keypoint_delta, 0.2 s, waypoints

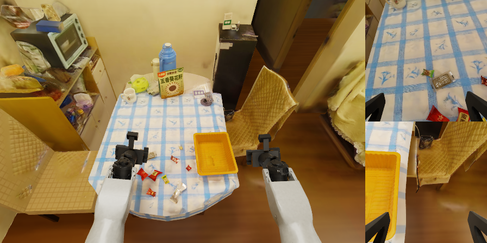R 352 714 441, 10 61 79, 99 -15 -1, 89. L -217 710 453, -5 59 81, 99 15 -4, 89. Base. Head 0 49. Camera 953, 0 75 66, 100 0 0

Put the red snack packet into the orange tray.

L500500500495499500504501500 B509496500
